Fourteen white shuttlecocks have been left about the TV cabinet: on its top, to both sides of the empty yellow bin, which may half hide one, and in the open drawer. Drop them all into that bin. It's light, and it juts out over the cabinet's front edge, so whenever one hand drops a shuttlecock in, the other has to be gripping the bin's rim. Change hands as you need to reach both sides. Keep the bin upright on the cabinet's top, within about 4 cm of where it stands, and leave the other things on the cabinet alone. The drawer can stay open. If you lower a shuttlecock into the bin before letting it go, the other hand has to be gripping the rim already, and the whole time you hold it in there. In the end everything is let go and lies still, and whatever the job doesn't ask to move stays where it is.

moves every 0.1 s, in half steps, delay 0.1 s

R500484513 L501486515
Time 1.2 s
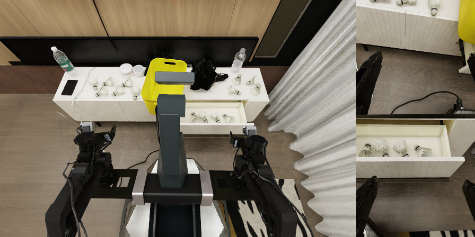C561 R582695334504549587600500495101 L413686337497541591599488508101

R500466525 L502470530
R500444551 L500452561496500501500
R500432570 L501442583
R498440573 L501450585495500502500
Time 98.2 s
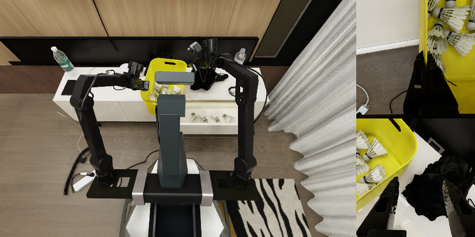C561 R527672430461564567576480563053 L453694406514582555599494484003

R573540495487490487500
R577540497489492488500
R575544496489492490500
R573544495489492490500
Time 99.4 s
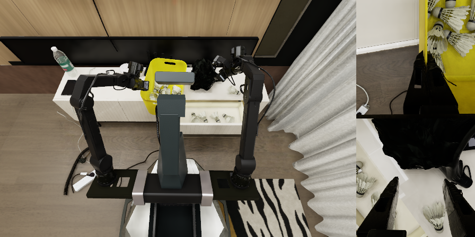C561 R564695428458579545558485580053 L453694406514582555599494484003

R573548502493500502500
R576548500496500501500
R574546500497500503500
R574544500
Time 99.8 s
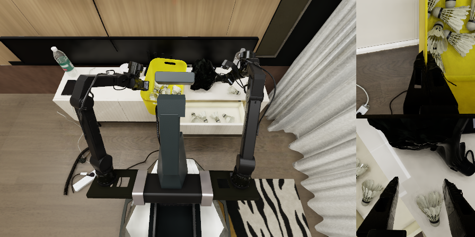C561 R574702428456579542556488582053 L453694406514582555599494484003

R571544501497502503500
R565540501
R566540499499502502500
R563540496501502504500
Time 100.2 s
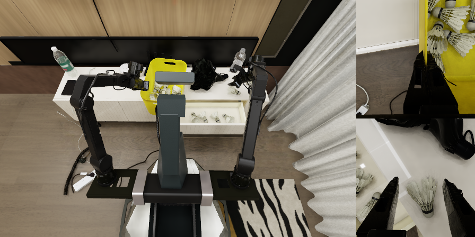C561 R587710428454579541555489583053 L453694406514582555599494484003

R545526498
R539526498
R535524497
R535524497501500503500
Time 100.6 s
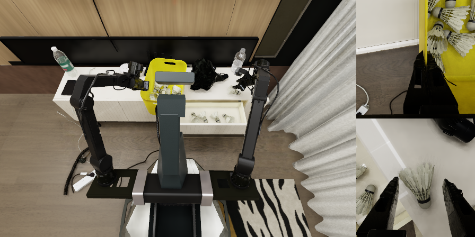C561 R594714427453578541556490582053 L453694406514582555599494484003

R532522498
R527518501
R521514501502500501500
R517512499
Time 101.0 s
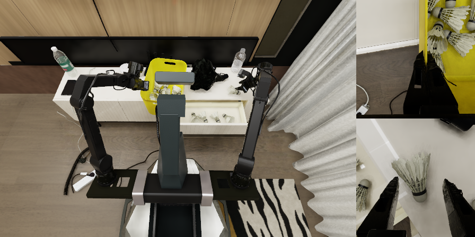C561 R599718427452577542556490583053 L453694406514582555599494484003

R516512497
R515510499501502503500
R517510499
R513508498
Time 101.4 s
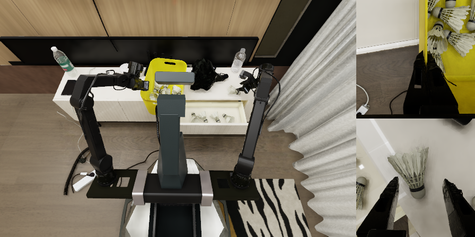C561 R602720427452577543556490582053 L453694406514582555599494484003

R509506499
R504500499
hold
hold
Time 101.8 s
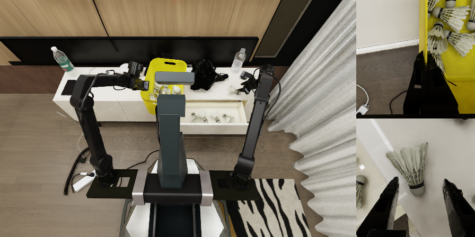C561 R603720427452577543556490582053 L453694406514582555599494484003

hold
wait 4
R500520500
R502536501
R501542496
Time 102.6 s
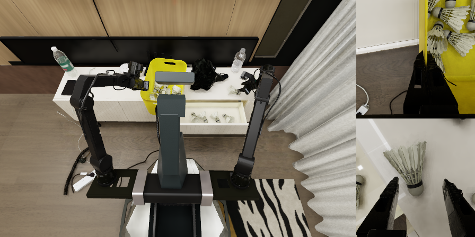C561 R604722427452576544556488582053 L453694406514582555599494484003

R499540496
R499532497
R498524499
R498522499
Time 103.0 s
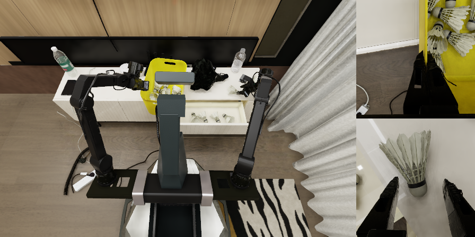C561 R604728427452576543556489582053 L453694406514582555599494484003

R498520499
R498520499
R498520499
R496516499
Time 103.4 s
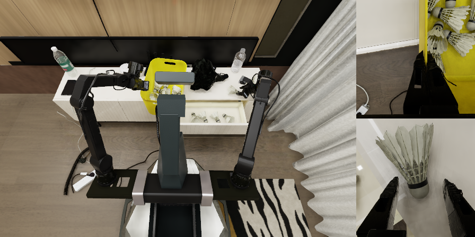C561 R604731427451576543556489582053 L453694406514582555599494484003

R497510497
R498504499
hold
hold
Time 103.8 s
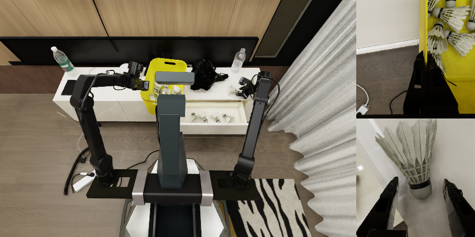C561 R604732426451576543556489582053 L453694406514582555599494484003

hold
R498502499500500500460
R498502499500500500460
R498500499500500500460
R500500500500500500479
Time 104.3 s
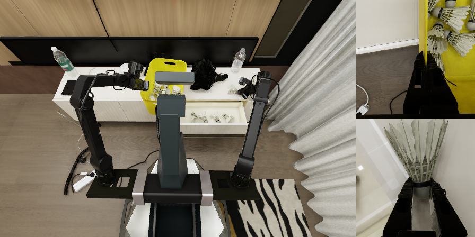C561 R604732426451576543556490582017 L453694406514582555599494484003

R500500500500500500483
R500500500500500500483
R500500500500500500483
R498470499
R494442500
R480404502503502497490
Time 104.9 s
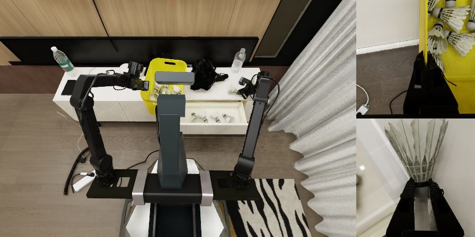C561 R603731426451576542557491582017 L453694406514582555599494484003

R471380505504502495490
R449372502502502494490
R432376500501502492490
R415386496501504492490
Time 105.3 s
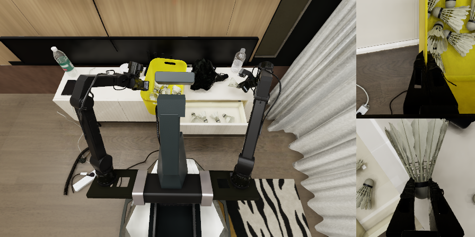C561 R596710425456579542559491580017 L453694406514582555599494484003

R407392494501506492490
R395402492503510492490
R389410490503514492490
R396428490506514494490
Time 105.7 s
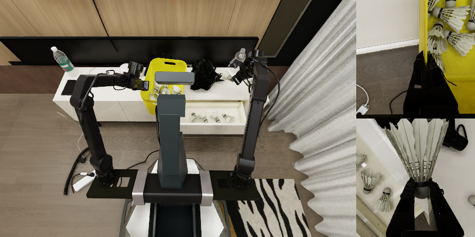C561 R582696424465583544566489574017 L453694406514582555599494484003

R409440494510512497490
R418454498509514499490
R420462498510518501490
R417470501511520504490
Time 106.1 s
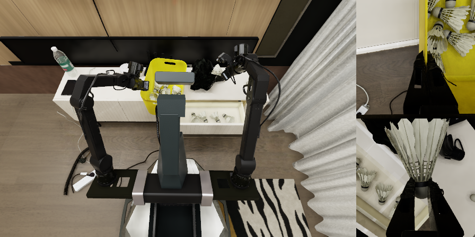C561 R565686424477581553577482561017 L453694406514582555599494484003

R415474501513520506490
R415476503514522509490
R415482503513522511490
R415486503513520513490
